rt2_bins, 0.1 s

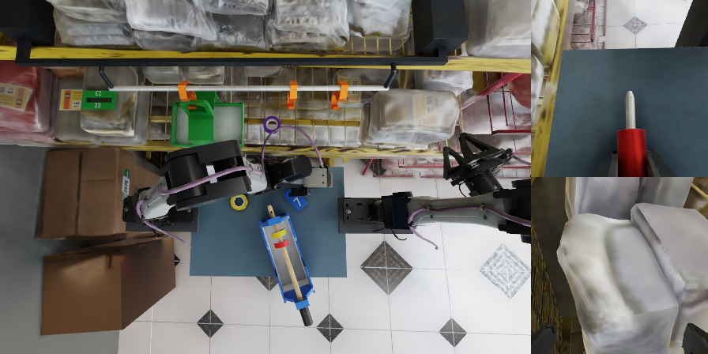R 167 -470 121, 92 32 -24, -23 -8 -97, 67. L 94 -155 -47, 0 -77 -64, -100 0 1, 13. Camera 0 -4 775, 13 2 -99, 1 -100 -2

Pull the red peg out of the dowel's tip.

0 128 128 128 128 128 128 61 127 128 128 127 128 127 146
